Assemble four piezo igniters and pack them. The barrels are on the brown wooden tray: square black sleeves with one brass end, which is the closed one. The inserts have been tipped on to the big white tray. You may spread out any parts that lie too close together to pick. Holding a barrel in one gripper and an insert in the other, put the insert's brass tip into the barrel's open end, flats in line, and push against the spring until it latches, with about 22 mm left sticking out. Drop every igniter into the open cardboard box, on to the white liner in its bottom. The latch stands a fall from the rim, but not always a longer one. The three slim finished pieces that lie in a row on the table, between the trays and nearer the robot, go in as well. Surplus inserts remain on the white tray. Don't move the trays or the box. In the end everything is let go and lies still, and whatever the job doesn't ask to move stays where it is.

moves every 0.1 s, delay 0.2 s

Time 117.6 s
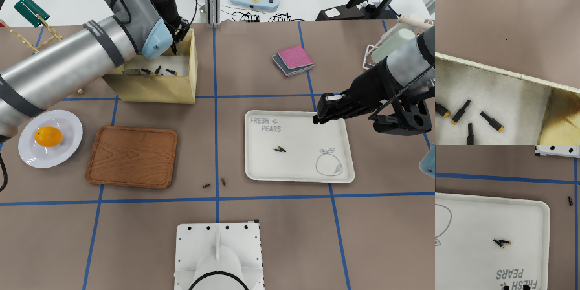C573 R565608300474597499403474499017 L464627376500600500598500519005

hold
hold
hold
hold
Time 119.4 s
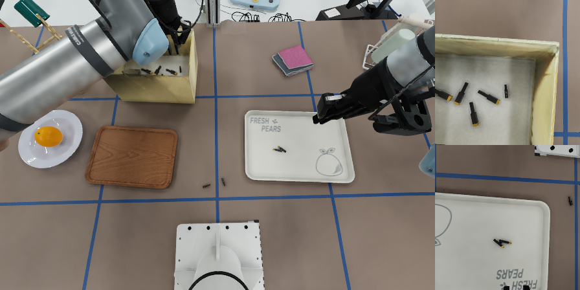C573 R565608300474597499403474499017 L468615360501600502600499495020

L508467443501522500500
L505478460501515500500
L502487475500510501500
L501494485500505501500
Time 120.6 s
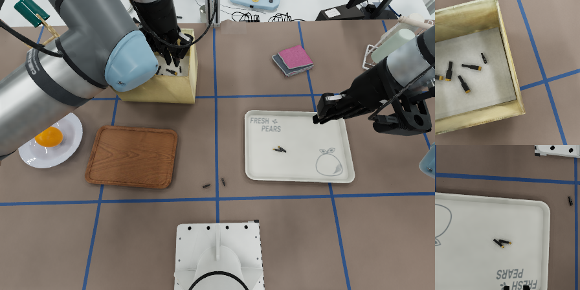C573 R565608300474597499403474499017 L471604341501600503595500470020

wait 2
L503508494500503500500
L510531474500513500500
L520562443501526501500
L529593406501541500500
L526580417501536500500
L529594390501544499500
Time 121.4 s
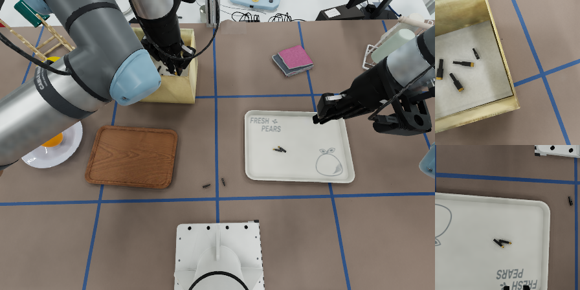C573 R565608300474597499403474499017 L474613333500600503591501458020

L521568415501533499500
L523578388501541498500
L517557413501531498500
L517564388502539497500
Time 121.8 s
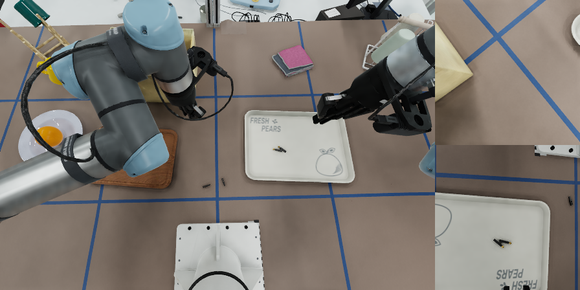C573 R565608300474597499403474499017 L480634310502600503572501431020

L515563375502542495500
L511549397501534496500
L509542399501532495500
L506530420501525496500
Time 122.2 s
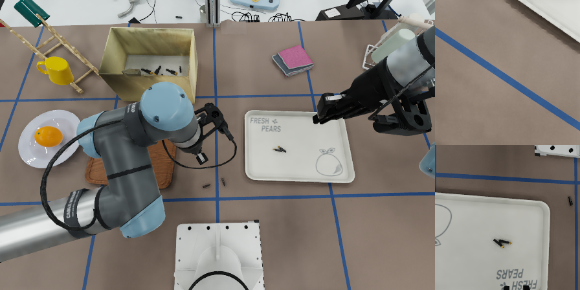C573 R565608300474597499403474499017 L485650283506600503546500411020

L504519443501518497500
L502511464501511498500
L501505481500506498500
L501502491500503499500
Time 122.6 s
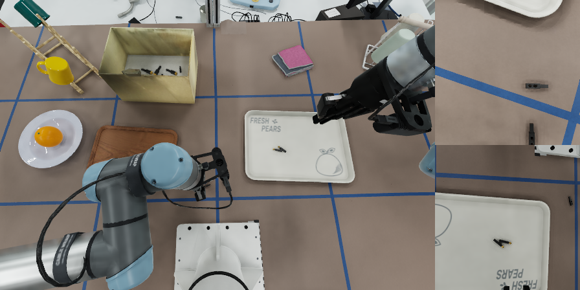C573 R565608300474597499403474499017 L486657265509600503528500404020

L501500496
L501499498
hold
hold
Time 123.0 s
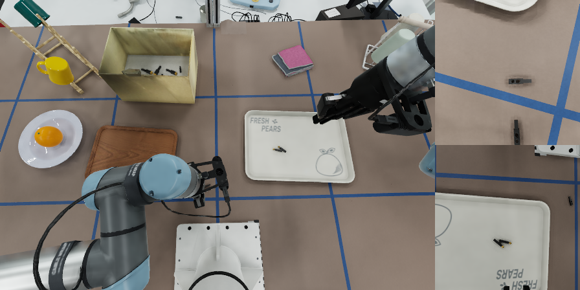C573 R565608300474597499403474499017 L486658263510599502526500403020

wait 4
L505504500500496500500
L509508500500492500500
L513511500500489500500
L514513500500491500500
L513512501500493500500
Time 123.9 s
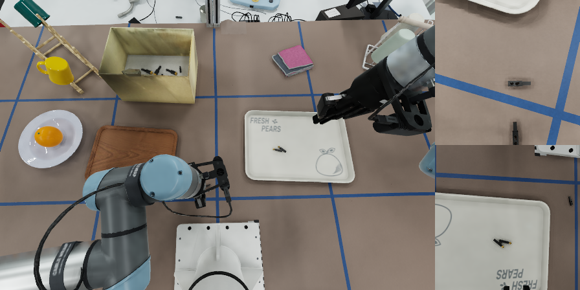C573 R565608300474597499403474499017 L488658263510599503529500404020

L509510501500496500500
L506509501
L503507500
L502505500
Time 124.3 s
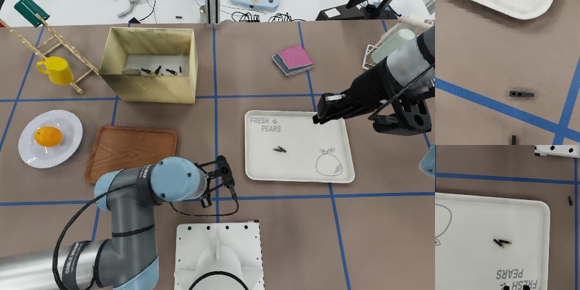C573 R565608300474597499403474499017 L490661263510599503535500406020

L501504500
L501503500
L501502500500500500484
L501501500500500500484
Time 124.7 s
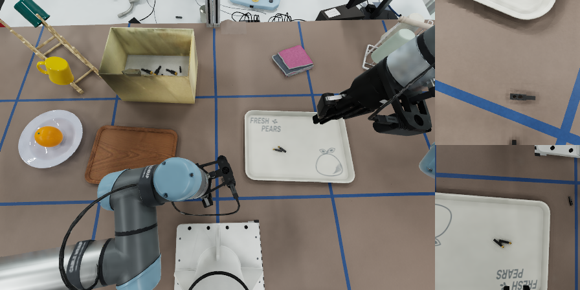C573 R565608300474597499403474499017 L491662263510599503535500406020

L500500500500500500484
L500499499
L500498499
L500496499
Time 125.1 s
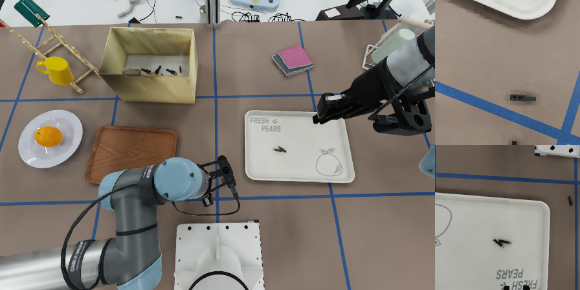C573 R565608300474597499403474499017 L491662263510599503535500406005

L499491499500500500495
L498487499500500500495
L496483508500498501495
L493480517500496501495
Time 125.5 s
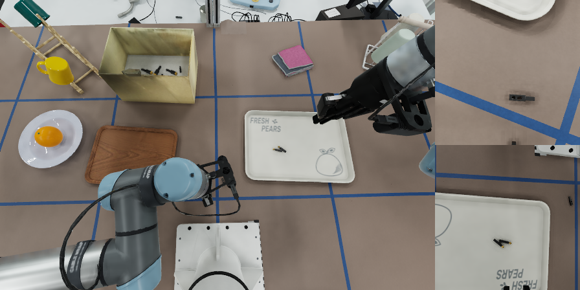C573 R565608300474597499403474499017 L491661263510599504535500406005

L489472535500492501495
L485465550499488502495
L483458561499485502495
L481454568499483502495
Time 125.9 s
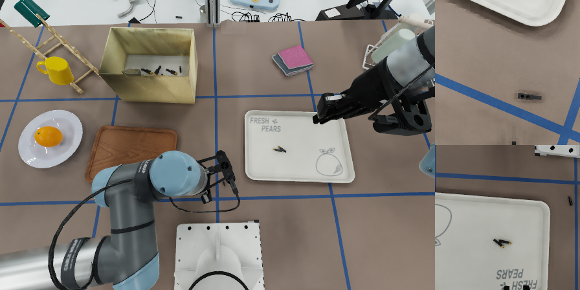C573 R565608300474597499403474499017 L489656268509600504539500408005

L480451572499482502495
L479450574499481502495
L484461557499486502495
L484461557499486502495
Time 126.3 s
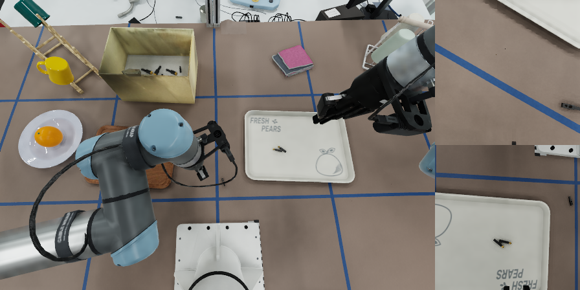C573 R565608300474597499403474499017 L484645284507600504552500414005

L483460558499485502495
L482457564498484502495
L480454570498482502495
L479452573498482502495
